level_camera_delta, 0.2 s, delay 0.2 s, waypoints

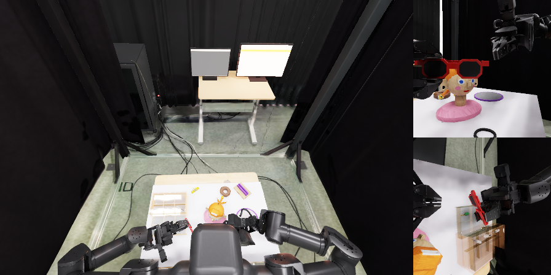R 80 1017 284, -82 57 5, 4 -3 100, 0. L -91 1057 328, 93 0 36, 0 100 0, 30. Camera 1211, 2 73 68, 100 -2 0

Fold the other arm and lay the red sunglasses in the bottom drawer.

R560520530500507509500 L500500500500500500489
